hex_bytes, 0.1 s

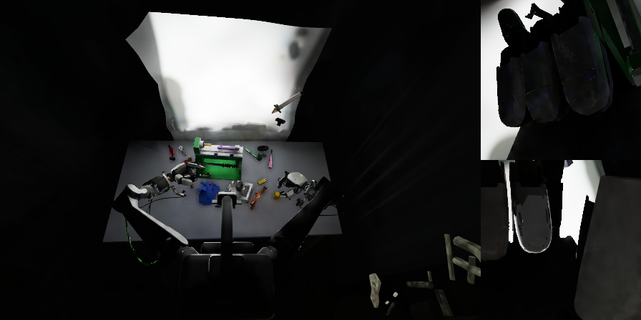R 241 1222 532, -91 36 -21, 23 2 -97, 32, tips 39 103 69, 43 46 74, 26 76 4, 40 74 -8, 53 73 -26. L -187 1118 564, 71 -70 -7, 41 33 85, 89, tips 30 -133 73, 31 -17 78, 20 -73 12, 33 -72 -2, 47 -71 -16. Camera 1301, 2 86 51, 100 -2 0

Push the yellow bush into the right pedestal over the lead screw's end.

8148117ED8B680484B9A3800800800800800800800800800800800800800800800800800800800800800007800800800800800800800800800800800800800800800
